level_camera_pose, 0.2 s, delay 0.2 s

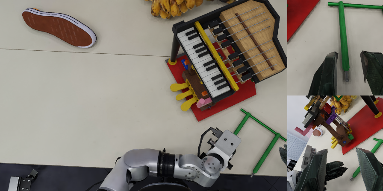R 371 759 97, -50 15 85, 65 71 26, 38. L 256 872 131, 56 63 54, 76 -14 -63, 29. Camera 933, 0 95 31, 100 0 0
R593690274450515585565571526038 L564718283556563554576486437029

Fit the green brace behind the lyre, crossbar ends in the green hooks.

L565721283551567555578490439029
